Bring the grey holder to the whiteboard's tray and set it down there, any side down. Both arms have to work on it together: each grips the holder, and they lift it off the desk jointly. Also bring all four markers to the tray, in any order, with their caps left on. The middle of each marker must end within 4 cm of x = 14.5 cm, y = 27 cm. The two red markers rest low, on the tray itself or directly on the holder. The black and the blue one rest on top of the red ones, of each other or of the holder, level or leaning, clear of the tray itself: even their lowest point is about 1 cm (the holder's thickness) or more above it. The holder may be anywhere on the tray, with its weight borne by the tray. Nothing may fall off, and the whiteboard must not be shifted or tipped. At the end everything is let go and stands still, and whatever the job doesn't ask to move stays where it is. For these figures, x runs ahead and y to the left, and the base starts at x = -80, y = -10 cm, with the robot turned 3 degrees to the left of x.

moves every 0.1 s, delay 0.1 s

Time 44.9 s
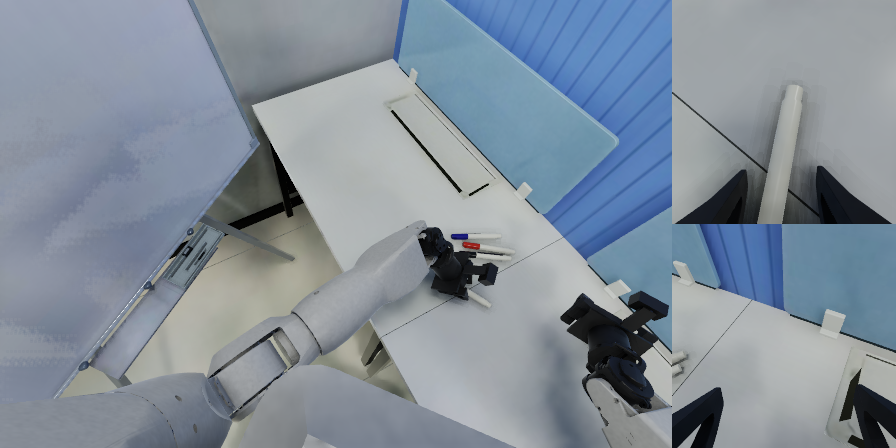C561 R640670294554549568579499438081e628620153 L587703314562574473456504410042e472649258 E522560

L502502501
L501501502
L500501502501500501460
L500500501501500501460
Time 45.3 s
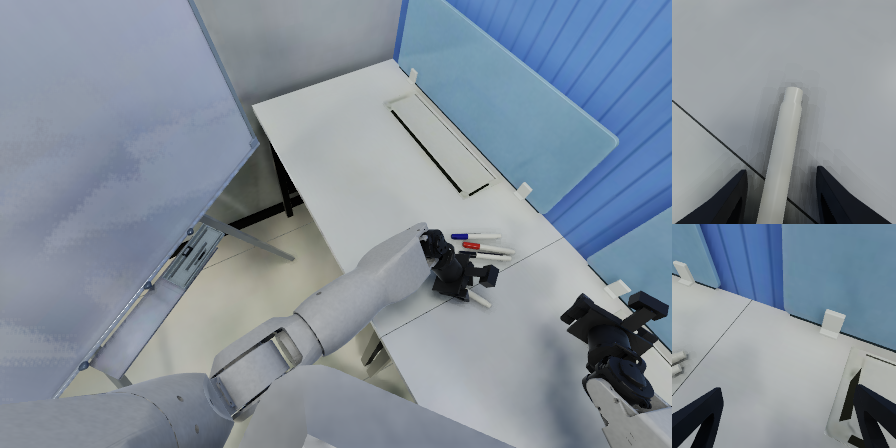C561 R640670294554549568579499438081e628620153 L588705314561574473456504410035e473649258 E522560

L500500502501500500473
L499500502501500500484
L499500501500500500484
L499499501500500500484
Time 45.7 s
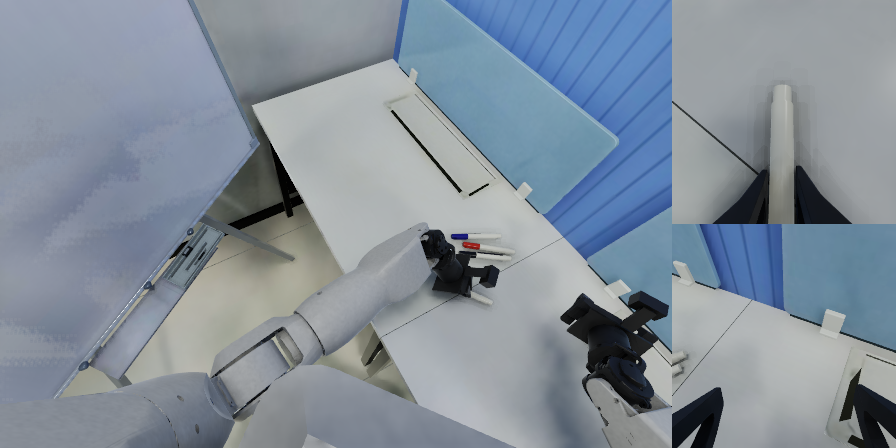C561 R640670294554549568579499438081e628620153 L589705314561574473455505411017e473649258 E522560

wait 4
L499491501
L497483501
L492473504501498500490
L486470506501495501490
L477474508500491501490
